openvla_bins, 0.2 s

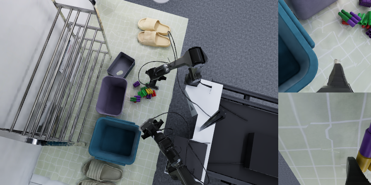R 120 -115 1332, 16 -6 99, -93 -33 13, 29. L 46 174 1109, -36 -34 87, 77 -64 6, 46. Camera 1309, 0 -26 -97

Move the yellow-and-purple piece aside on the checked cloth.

143 132 138 131 140 176 1 128 130 128 126 128 127 113
